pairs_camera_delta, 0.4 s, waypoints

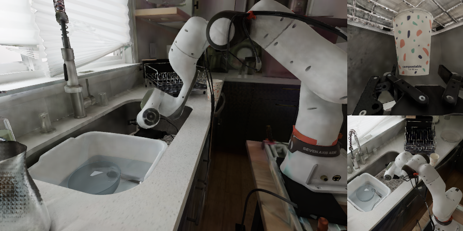R -189 37 1041, -29 9 95, -95 9 -30, 84. Camera 305, 0 -93 -37

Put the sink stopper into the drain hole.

position x=+17 y=-10 z=-17 rotation rx=-0.1 ry=+0.5 rz=-0.5 grip=-1
